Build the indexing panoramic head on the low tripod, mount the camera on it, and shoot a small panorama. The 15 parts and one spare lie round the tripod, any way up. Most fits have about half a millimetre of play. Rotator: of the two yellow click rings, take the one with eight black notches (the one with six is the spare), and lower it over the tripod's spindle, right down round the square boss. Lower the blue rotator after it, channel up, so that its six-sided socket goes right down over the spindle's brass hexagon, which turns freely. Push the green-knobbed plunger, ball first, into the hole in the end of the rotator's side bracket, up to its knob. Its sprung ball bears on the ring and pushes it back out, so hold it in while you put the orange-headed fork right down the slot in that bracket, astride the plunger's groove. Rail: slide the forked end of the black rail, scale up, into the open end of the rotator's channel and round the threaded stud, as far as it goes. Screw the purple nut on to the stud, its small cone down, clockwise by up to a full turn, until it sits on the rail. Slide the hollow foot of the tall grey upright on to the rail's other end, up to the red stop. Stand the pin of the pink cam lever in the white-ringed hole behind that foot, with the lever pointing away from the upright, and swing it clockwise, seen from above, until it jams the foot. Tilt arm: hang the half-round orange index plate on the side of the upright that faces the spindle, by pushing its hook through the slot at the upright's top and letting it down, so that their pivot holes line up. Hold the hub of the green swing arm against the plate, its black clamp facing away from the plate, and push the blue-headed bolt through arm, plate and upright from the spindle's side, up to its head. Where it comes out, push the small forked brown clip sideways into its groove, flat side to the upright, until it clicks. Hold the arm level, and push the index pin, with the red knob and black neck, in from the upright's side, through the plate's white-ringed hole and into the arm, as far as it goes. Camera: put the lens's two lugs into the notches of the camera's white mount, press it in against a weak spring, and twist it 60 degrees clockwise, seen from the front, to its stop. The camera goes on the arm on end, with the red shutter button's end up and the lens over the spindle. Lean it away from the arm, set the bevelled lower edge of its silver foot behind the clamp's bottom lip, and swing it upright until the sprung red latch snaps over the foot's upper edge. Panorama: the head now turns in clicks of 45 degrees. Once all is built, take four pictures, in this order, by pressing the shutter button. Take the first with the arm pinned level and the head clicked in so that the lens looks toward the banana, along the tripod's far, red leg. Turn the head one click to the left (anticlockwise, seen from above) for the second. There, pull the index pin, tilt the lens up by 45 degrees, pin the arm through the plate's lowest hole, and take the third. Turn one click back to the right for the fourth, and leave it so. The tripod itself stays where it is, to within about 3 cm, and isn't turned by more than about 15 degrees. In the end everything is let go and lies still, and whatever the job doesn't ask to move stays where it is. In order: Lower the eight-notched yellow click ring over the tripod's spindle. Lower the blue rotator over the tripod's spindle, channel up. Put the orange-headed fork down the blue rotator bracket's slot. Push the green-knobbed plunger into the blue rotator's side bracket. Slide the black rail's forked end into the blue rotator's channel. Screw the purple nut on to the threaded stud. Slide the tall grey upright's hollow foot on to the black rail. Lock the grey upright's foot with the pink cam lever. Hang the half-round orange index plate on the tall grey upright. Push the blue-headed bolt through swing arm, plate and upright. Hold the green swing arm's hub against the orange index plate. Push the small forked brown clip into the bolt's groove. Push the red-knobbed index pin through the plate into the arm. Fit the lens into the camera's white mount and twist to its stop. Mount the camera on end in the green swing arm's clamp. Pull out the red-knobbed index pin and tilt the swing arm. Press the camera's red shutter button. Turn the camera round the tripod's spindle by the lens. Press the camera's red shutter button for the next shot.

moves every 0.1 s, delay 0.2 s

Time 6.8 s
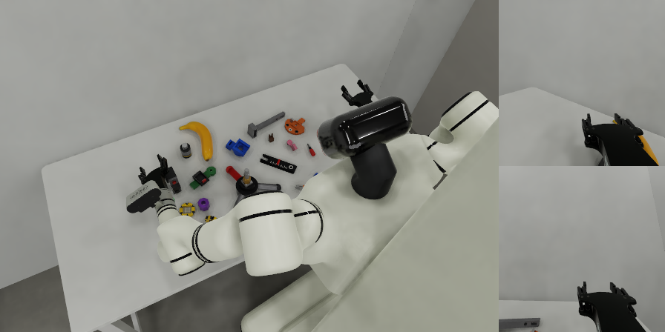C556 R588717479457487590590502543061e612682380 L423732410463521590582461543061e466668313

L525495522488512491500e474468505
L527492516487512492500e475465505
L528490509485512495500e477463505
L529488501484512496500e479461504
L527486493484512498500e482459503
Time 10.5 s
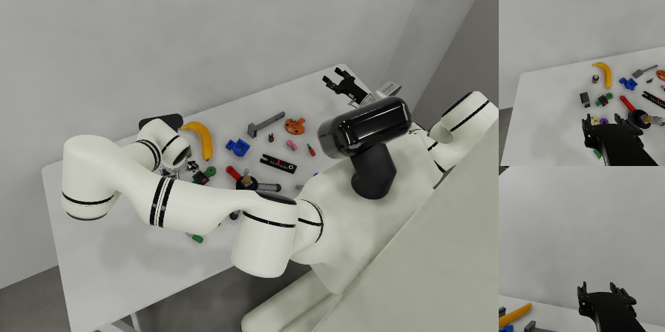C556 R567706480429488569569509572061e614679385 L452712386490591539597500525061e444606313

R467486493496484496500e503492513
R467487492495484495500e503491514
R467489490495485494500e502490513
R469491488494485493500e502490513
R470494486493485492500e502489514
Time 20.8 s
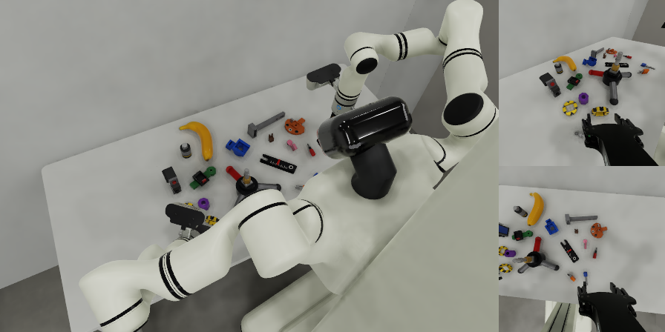C556 R561715416497600505587500549061e614623419 L470747362519575564596500472061e451641281

L501504503
L501505504
L502503504
L502503503
L502505503
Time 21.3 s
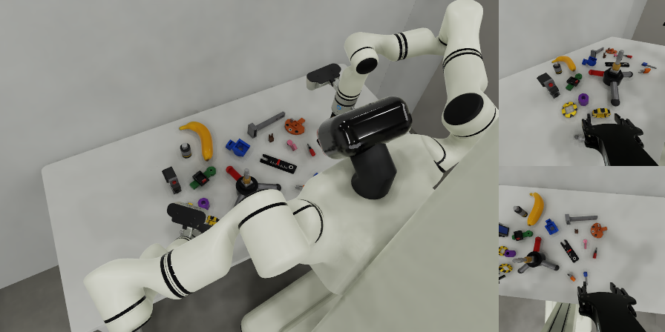C556 R561715416497600505587500549061e614623419 L471749364519574564596500471061e451643282

L502504503
L502504503
L501505504
L501504503
L501503503
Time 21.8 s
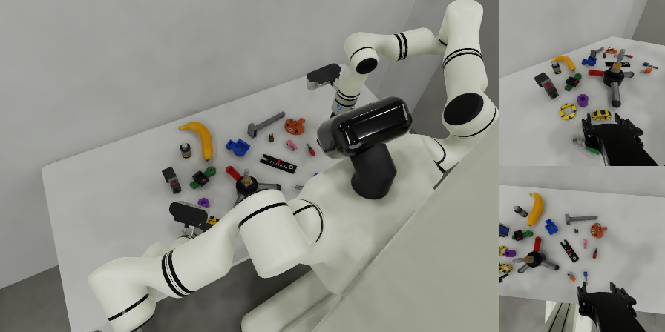C556 R561715416497600505587500549061e614623419 L471751366519574565596500471061e451645284

L501503502
L501503502
L500504502
L500502502
L501500501
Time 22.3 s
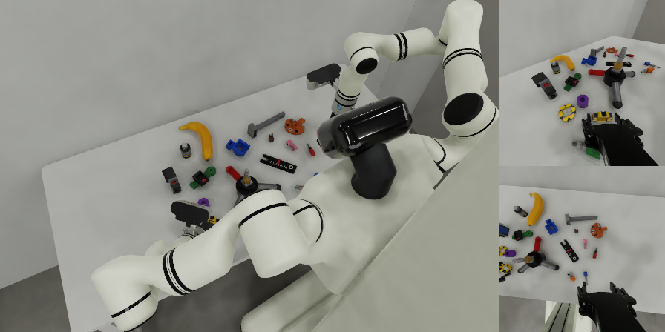C556 R561715416497600505587500549061e614623419 L472752367519574564596500471061e452647285

hold
hold
L501500500500500500460
L501500500500500500460
L501500500500500500460
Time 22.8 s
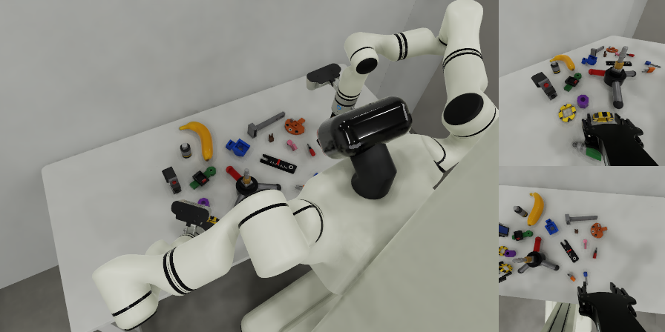C556 R561715416497600505587500549061e614623419 L472753367519574564596500471055e452648285

L500500500500500500460
L500500500500500500460
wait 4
L500490500
L500480501499499499490
L496478503496493495490
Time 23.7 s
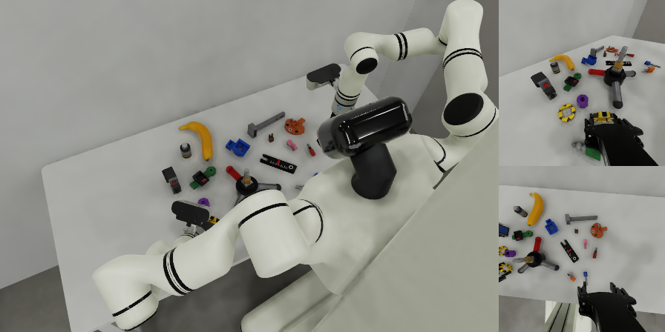C556 R561715416497600505587500549061e614623419 L472752367520574564596500471049e451647286

L494481505493489492490
L496485505492488491490
L495487507492487491490
L496489507492486491490
L496488508492486491490
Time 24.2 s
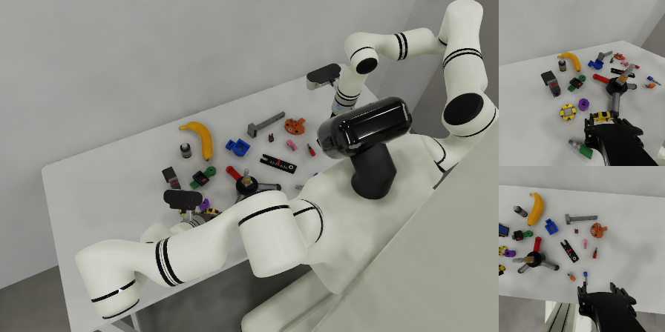C556 R561715416497600505587500549061e614623419 L472743369519578560598485488049e447637289

L498488506491486491490
L496487508492486491490
L497487508492486492490
L496487509492486492490
L498487509492485492490
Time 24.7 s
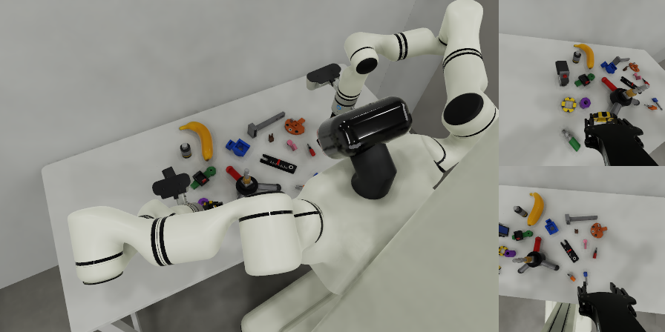C556 R561715416497600505587500549061e614623419 L471738372519584552593468519049e443628299

L495486511493485493490e499485513
L498486509493485493490e500489509
L497489506491483492490
L498488508492485493490
L496487509493484494490e500499501
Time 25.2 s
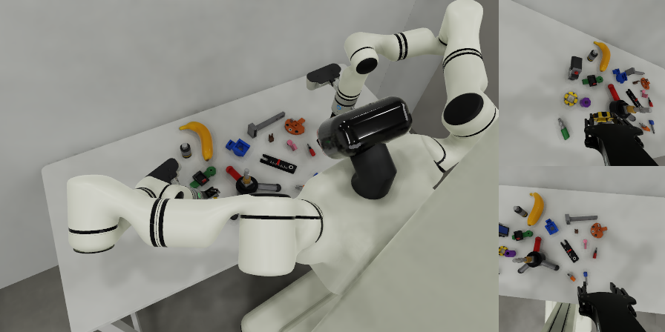C556 R561715416497600505587500549061e614623419 L471732375518588543577460549049e442620307

L496487508493483494490e500504497
L497493501490483494490
L499492503491484494490
L502488511494484493490
L503490508494484492490
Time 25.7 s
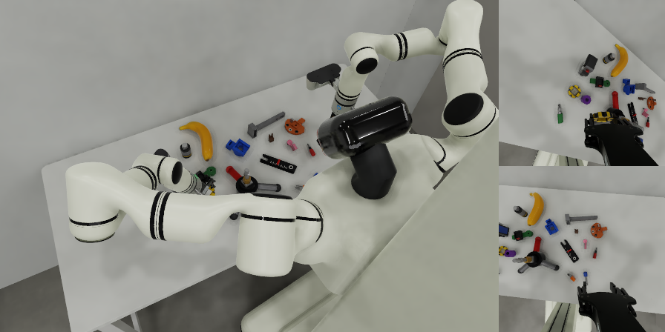C556 R561715416497600505587500549061e614623419 L470726378517592535553462576049e443618310

L505491509495484492490
L507492509495484491490
L510493509496484490490
L512494509497484489490
L514495509498485488490
